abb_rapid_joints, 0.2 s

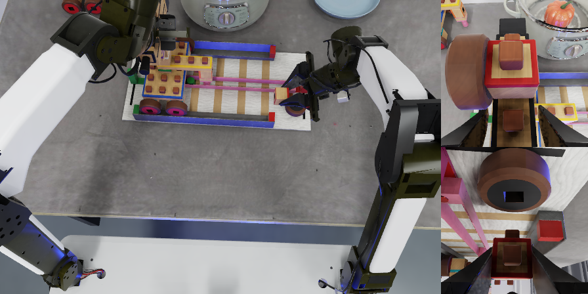R joints 3 120 90 -54 -45 96, 407 -157 61, 0 71 -70, -100 -1 -1, 31. L joints -30 101 102 -48 -21 -20, 443 126 245, 69 0 -72, -1 -100 -1, 43. Camera -2 -28 795, 35 2 -94, 3 -100 -1
T_ROB_R: MoveAbsJ [2.9,119.7,89.8,-54.1,-44.8,95.9], vmax, fine, tool0;
T_ROB_R: g_MoveTo 31.0;
T_ROB_L: MoveAbsJ [-29.6,101.3,101.7,-48.4,-21.0,-20.2], vmax, fine, tool0;
T_ROB_L: g_MoveTo 43.5;

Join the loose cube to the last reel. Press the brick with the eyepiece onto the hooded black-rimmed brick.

T_ROB_R: g_MoveTo 0.0;
T_ROB_L: MoveAbsJ [-30.3,100.2,102.4,-50.5,-21.0,-20.5], vmax, fine, tool0;
T_ROB_L: g_MoveTo 43.8;
